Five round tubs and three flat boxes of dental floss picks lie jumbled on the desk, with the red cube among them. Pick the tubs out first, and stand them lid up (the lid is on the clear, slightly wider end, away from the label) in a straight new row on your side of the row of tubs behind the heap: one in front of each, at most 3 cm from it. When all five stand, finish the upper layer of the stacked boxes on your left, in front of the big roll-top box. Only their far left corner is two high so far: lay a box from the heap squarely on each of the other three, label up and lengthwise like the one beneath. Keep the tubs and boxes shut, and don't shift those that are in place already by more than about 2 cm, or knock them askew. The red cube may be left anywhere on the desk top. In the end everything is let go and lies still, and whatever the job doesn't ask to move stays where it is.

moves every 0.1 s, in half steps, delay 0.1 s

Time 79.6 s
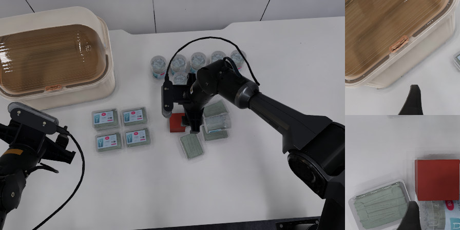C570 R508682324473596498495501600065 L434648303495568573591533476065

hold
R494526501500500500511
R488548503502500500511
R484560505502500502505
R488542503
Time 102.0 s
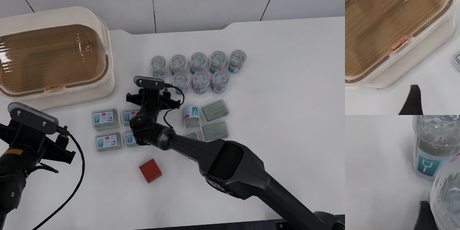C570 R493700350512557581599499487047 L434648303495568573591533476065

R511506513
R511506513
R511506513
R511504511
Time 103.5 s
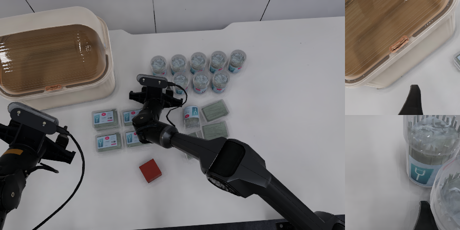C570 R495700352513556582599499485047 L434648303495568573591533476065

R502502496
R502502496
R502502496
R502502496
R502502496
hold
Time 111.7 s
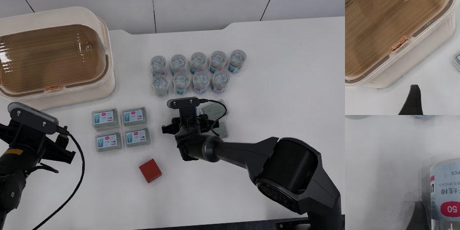C570 R519702325506581558599486509052 L434648303495568573591533476065

R504502498500502498490
R504502498500502498490
R502502500500502500495
R502502500500500500495
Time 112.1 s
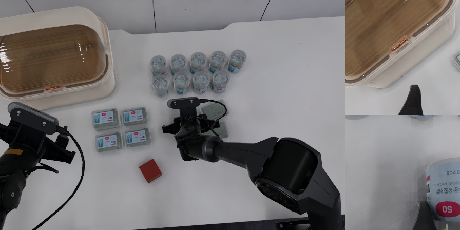C570 R520702325507581558599486509049 L434648303495568573591533476065

R502476500498502502495
R504450500498502502505
R516432503493512509500
R525420510488524517500
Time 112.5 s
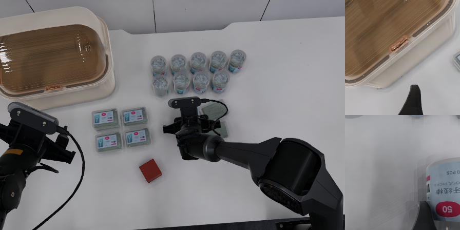C570 R521700324508582556599486507049 L434648303495568573591533476065

R531436515484532523500
R533456513482534526500
R531472511481534528500
R529476511483534529500
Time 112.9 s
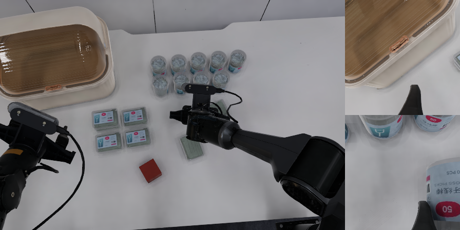C570 R527692326508588547599497488049 L434648303495568573591533476065

R525476512485532531500
R523474514485532533500
R523476516487532533500
R525476516487534533500
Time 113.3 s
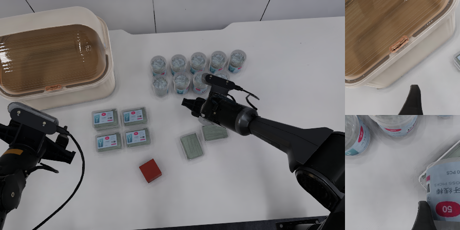C570 R534691326505594534594507467049 L434648303495568573591533476065

R525476516487534533500
R525476516487532533500
R525478516487532533500
R525478516487534533500
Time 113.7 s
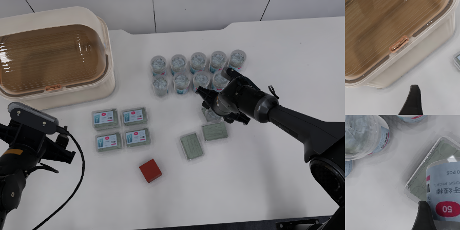C570 R540691326496597524582516446049 L434648303495568573591533476065

R527478516487534533500
R527478514487534531500
R527478514489534531500
R527478512489534531500
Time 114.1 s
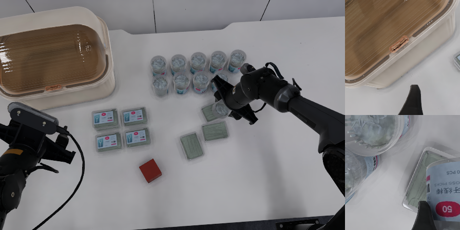C570 R546690328484597517565523428049 L434648303495568573591533476065

R527482512487534531500
R530488507487534531500
R532496503485534531500
R532504501485534529500
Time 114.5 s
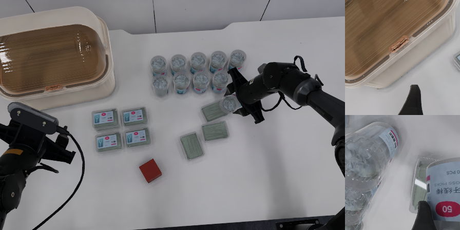C570 R551689329471595513544525414049 L434648303495568573591533476065

R532506501485534529500
R530512501485534529500
R524516504485536529500
R519516510485536529500
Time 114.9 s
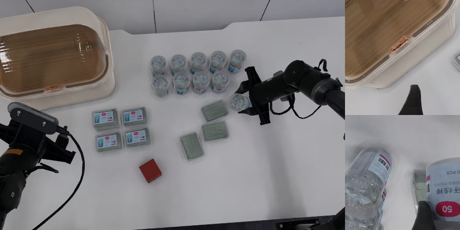C570 R556691329459591512521522405049 L434648303495568573591533476065

R512510523487536531500
R507504533489536531500
R502496544493534534500
R501488556495534534500
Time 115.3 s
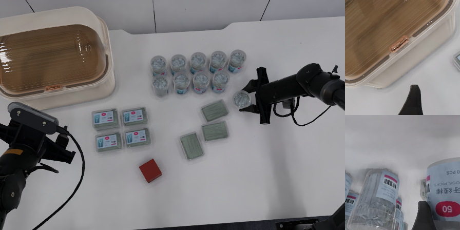C570 R558694332446583515494514401049 L434648303495568573591533476065

R500482568497534536500
R501478574499534536500
R503482581501534538500
R505486579501530536500
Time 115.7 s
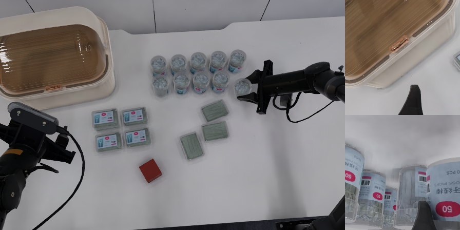C570 R557693341436573523475508404049 L434648303495568573591533476065

R503488558502522526500
R503504538503514516500
R502516524503508510500
R502522520503506508500
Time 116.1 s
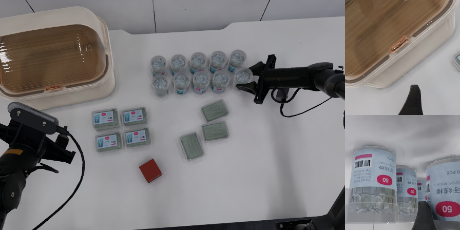C570 R557695349430564531462503407049 L434648303495568573591533476065

R502520518503504506500
R503512516506504505500
R503508514506504505500
R503506514506504505500
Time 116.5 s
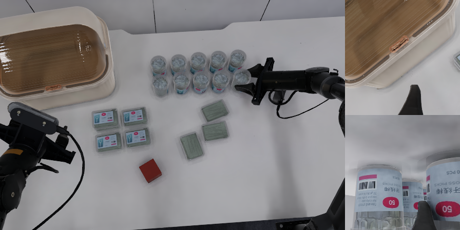C570 R557699351429562532460502408049 L434648303495568573591533476065

R503508514504504504500
R503508514
R503504512
R503504508
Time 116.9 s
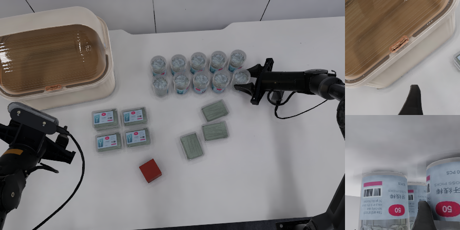C570 R557701352427560534459502409049 L434648303495568573591533476065

R503504506
R504504504
R504504504
R504504502
R504504502
R504504502
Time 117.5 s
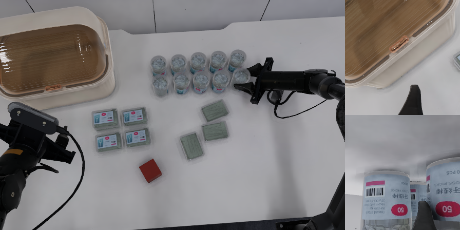C570 R557701353427559534459502409049 L434648303495568573591533476065

R504502502
R504502502500502500517
R504502500500502500517
R504502502500502500509
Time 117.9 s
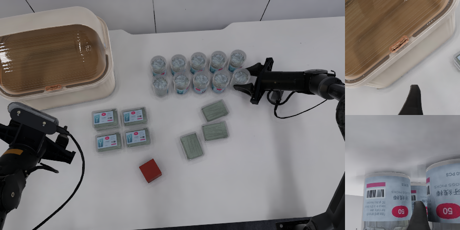C570 R558702353427560534458502409064 L434648303495568573591533476065

R500496502
R498496500
R498496500
R508474495502498500500
R521452490
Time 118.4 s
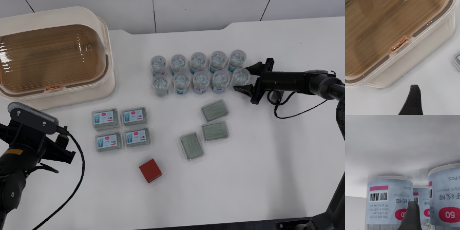C570 R558702353428560535458502409065 L434648303495568573591533476065

R550436480511492491500
R573430468517486485500
R584446463524480478500
R584466461528476474500
